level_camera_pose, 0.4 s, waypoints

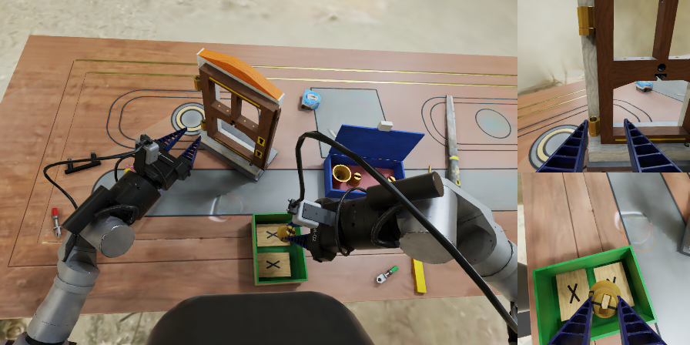R 123 603 149, -62 78 9, 17 2 99, 27. L -110 586 377, 54 -3 84, 84 0 -54, 41. Camera 723, 8 90 43, 100 -9 0
R531651287438578509517502599027 L472647344554497584584500446041

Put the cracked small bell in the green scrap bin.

R527656285437577509515501599000 L473646344554497584584500446041
